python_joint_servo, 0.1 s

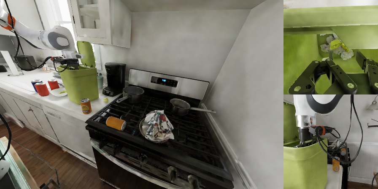R joints 13 -4 6 -125 -3 125 24, 513 170 183, 7 0 -100, 5 100 0, 56. Camera 139 -589 438, 82 37 -44, 46 -88 10
arm.servo_j([0.224, -0.076, 0.107, -2.177, -0.048, 2.176, 0.411])
arm.gripper.move(0.056)

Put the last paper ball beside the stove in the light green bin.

arm.servo_j([0.221, -0.075, 0.112, -2.180, -0.047, 2.178, 0.413])
arm.gripper.move(0.055)
